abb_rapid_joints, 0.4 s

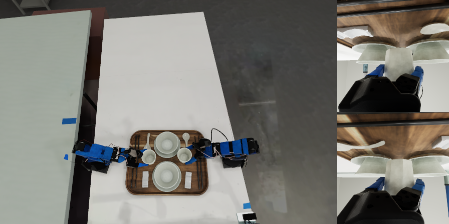R joints 8 -53 86 -5 93, 7 -97 81, 6 88 -47, -100 7 -1, 56. L joints -5 -46 82 -8 92, -22 91 83, -12 -87 -47, 99 -14 1, 55. Camera -197 -26 912, 46 1 -89, -2 -100 -2
T_ROB_R: MoveAbsJ [8.2,-52.6,86.0,-5.2,93.3], vmax, fine, tool0;
T_ROB_R: g_MoveTo 56.3;
T_ROB_L: MoveAbsJ [-5.3,-46.4,82.3,-7.9,92.3], vmax, fine, tool0;
T_ROB_L: g_MoveTo 54.9;

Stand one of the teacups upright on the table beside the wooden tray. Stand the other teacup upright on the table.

T_ROB_R: MoveAbsJ [8.1,-53.1,85.7,-5.2,93.3], vmax, fine, tool0;
T_ROB_R: g_MoveTo 43.3;
T_ROB_L: MoveAbsJ [-5.5,-47.1,81.8,-6.9,92.1], vmax, fine, tool0;
T_ROB_L: g_MoveTo 43.0;
